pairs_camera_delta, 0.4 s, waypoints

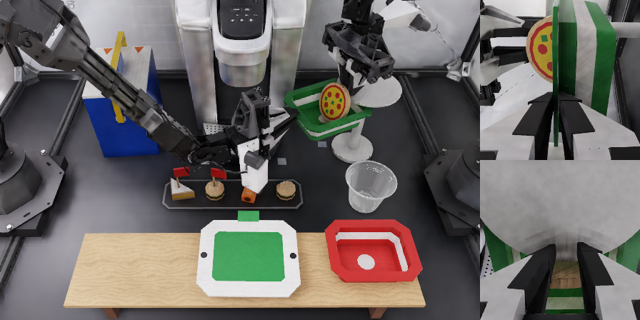R 205 -138 773, 2 68 73, 42 66 -63, 17. L 97 -88 766, 91 -34 25, 5 67 74, 3. Camera 668, -1 -68 -74

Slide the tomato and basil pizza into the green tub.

R: position x=-7 y=-10 z=-15 rotation rx=+0.3 ry=-0.2 rz=+0.4 grip=+1 | L: position x=-33 y=+10 z=-9 rotation rx=+0.0 ry=+0.1 rz=-0.2 grip=-3
